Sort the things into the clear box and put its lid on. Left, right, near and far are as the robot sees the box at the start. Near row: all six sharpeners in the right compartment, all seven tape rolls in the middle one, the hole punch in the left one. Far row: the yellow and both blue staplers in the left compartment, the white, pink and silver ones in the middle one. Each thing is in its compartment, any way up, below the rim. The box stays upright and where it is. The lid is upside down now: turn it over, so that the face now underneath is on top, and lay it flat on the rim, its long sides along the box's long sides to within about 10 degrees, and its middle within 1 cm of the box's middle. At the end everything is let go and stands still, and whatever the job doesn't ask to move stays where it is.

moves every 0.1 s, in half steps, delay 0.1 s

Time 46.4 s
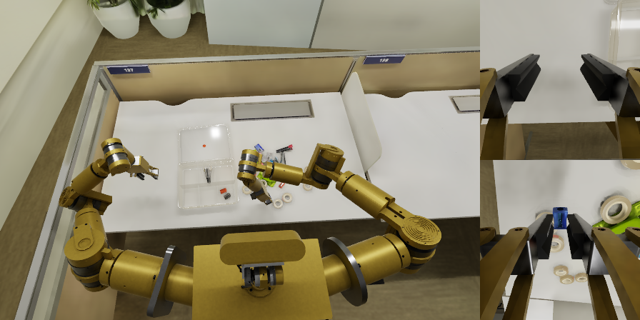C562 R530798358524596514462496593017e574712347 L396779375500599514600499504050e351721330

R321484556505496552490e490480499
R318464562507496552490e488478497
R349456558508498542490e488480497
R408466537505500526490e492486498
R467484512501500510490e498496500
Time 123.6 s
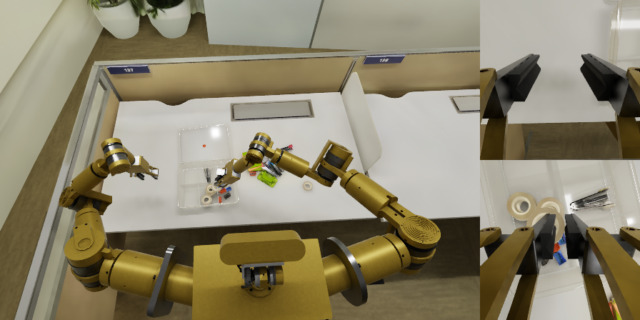C562 R467789370454588513512492599011e579716349 L396778375500599514600499504051e351721330

R445486451502498506490e469498476
R479494477e488500491
R496500494
hold
hold
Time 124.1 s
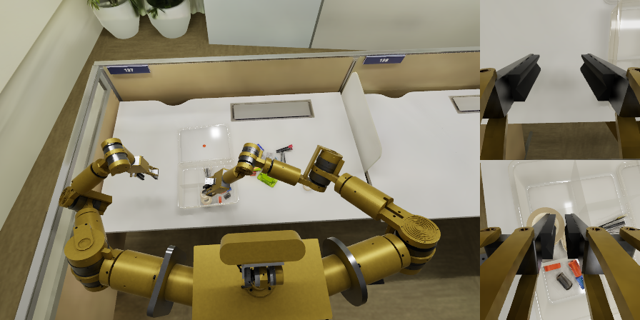C562 R460788363452587513511491599011e573716344 L396778375500599514600499504051e351721330

hold
R500512500
R500524500
R504528500
R502528498
R502530500498502500490
R502530500
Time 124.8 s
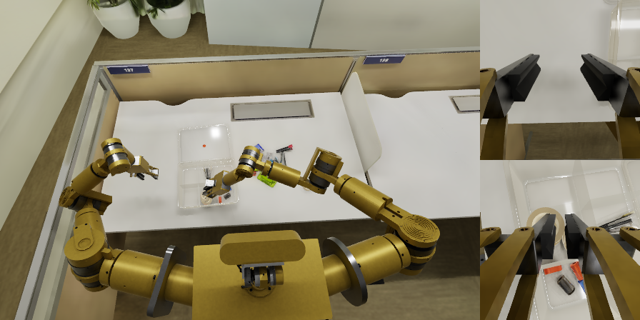C562 R460794363451586513512492599011e573718343 L396778375500599514600499504051e351721330

R498530498
R494530498
R494528498
R496516496500500500514
R498504496500500500509
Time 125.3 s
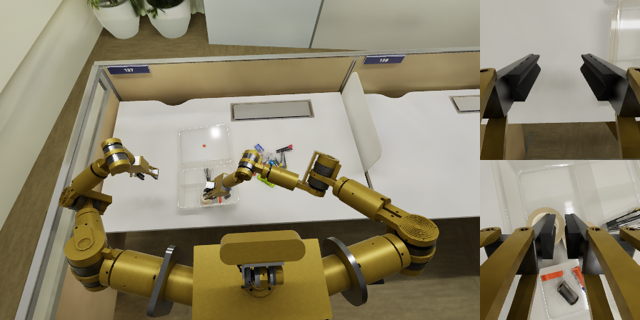C562 R459801364452587513512492599012e572721341 L396778375500599514600499504051e351721330

R500500500500500500506
hold
hold
hold
R500474500
R500448500
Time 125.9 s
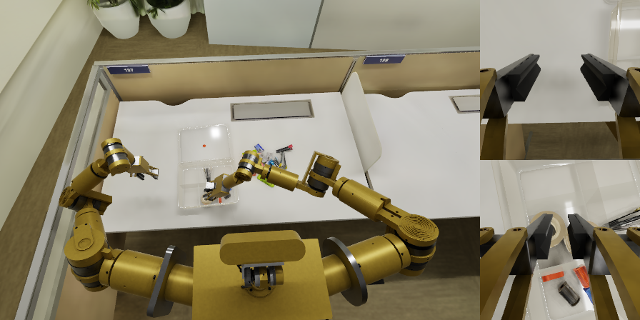C562 R460800363452587513512492599018e572720342 L396778375500599514600499504051e351721330

R498436504
R498436504
R500438504
R498436504
R498436504502500502505
